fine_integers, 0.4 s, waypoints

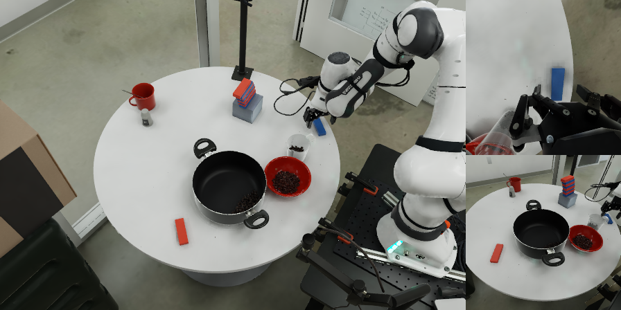R 400 -346 20, -1 0 -100, -71 -70 1, 88. Camera 170 679 1243, 30 -48 -82, -85 -53 1
40048,-34568,1983,28946,-12066,-72,8806

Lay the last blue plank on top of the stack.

40132,-34361,1697,28965,-12062,-53,8817
